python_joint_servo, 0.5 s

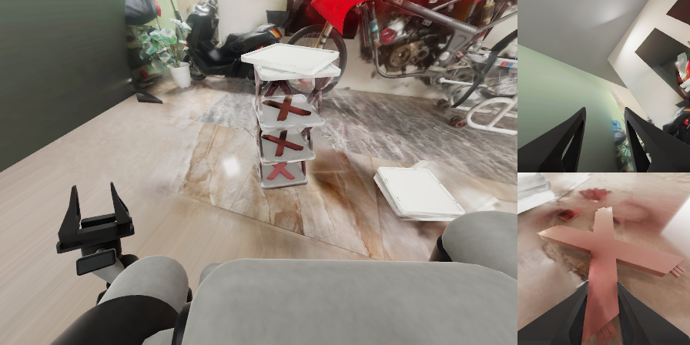R joints 19 12 70 -63 12 -3 -26, 169 -680 37, 53 -72 -46, -80 -60 1, 32. L joints 51 5 47 -136 16 -63 -12, 255 361 488, 57 -4 82, 52 -75 -40, 46. Torso joints 11. Base. Camera 64 58 733, 70 2 -71, 2 -100 -1
right.servo_j([0.334, 0.211, 1.230, -1.095, 0.210, -0.049, -0.449])
right.gripper.move(0.032)
left.servo_j([0.883, 0.096, 0.828, -2.365, 0.284, -1.108, -0.211])
left.gripper.move(0.046)
torso.move(0.011)
base.move(0.000, 0.000, 0.000)

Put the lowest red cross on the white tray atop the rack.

right.servo_j([0.342, 0.156, 1.272, -1.338, 0.150, 0.148, -0.487])
right.gripper.move(0.000)
base.move(0.000, 0.000, 0.001)
